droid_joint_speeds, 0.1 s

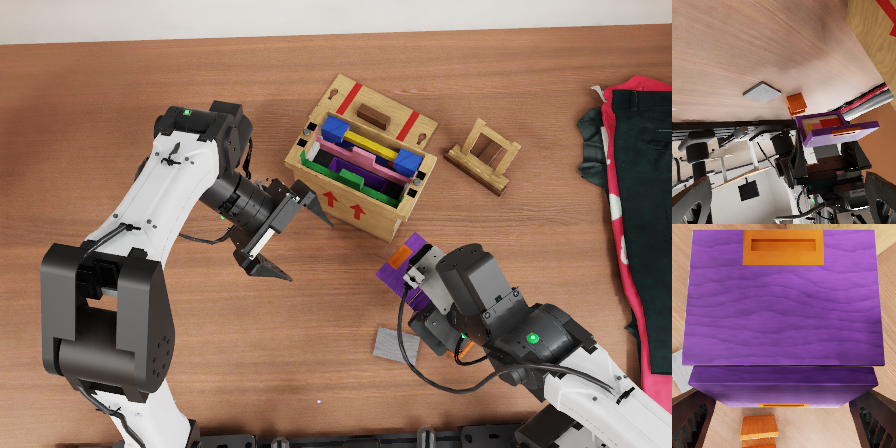R joints 33 58 32 -36 5 -13, 211 -122 107, 45 21 -87, 66 -73 18, 83. L joints -13 110 84 -80 47 -46, 271 64 156, -34 -67 -66, 70 -65 30, 90. Camera 24 31 896, 36 -1 -93, -4 -100 0

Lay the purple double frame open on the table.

[0.50, 0.18, -0.08, 0.38, 0.27, 0.20, 0.54, -0.02, 0.00, 0.02, 0.01, -0.03, -0.04, 0.00]
